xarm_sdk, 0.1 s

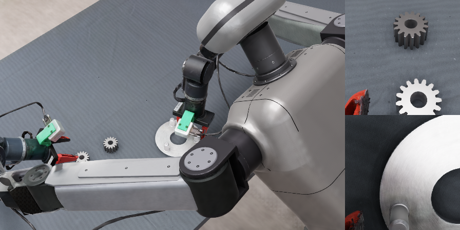R 280 -42 60, -5 16 -99, 95 31 0, 59. L 475 246 82, -25 -79 -56, -95 31 0, 59. Camera -291 652 1247, 43 -46 -78, -73 -68 0
right.set_servo_cartesian([279.6, -41.5, 60.2, -179.8, -9.6, 107.8])
right.set_gripper_position(515)
left.set_servo_cartesian([475.1, 246.0, 81.6, -179.9, -55.9, -107.9])
left.set_gripper_position(518)

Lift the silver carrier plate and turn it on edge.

right.set_servo_cartesian([275.7, -42.2, 50.5, -179.6, -9.7, 108.1])
right.set_gripper_position(527)
left.set_servo_cartesian([475.1, 246.1, 81.6, -179.8, -55.9, -107.9])
left.set_gripper_position(526)
